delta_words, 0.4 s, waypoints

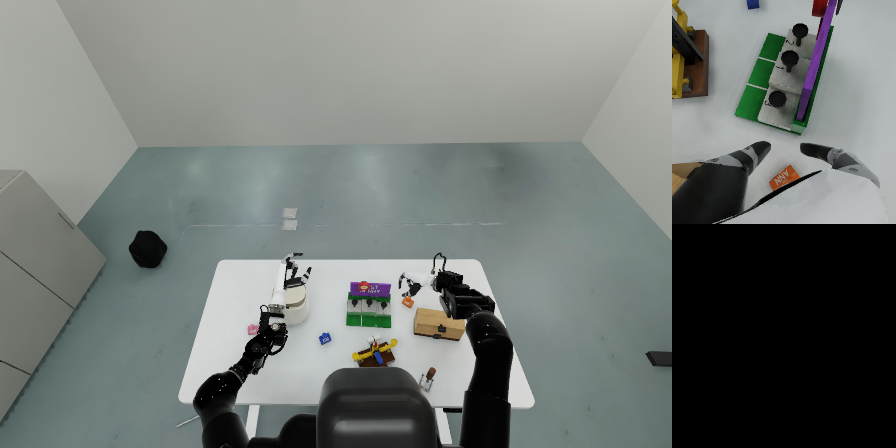R 214 1050 633, -59 80 -13, -22 -1 97, 26, tips -25 135 201, -32 178 214, -39 127 163, -60 130 156, -81 134 150. L -130 874 645, 86 -30 42, -51 -37 78, 49, tips 28 107 189, 29 190 199, 37 127 148, 58 132 141, 79 136 135. Camera 1126, -2 73 68, 100 3 0

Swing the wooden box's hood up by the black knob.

R right 38 up 3 near 16 tipaway 3 ccw 11 tipright 13 open 11t500499500i500503500 L right 0 tipaway 0 open 5t500501500i500500500
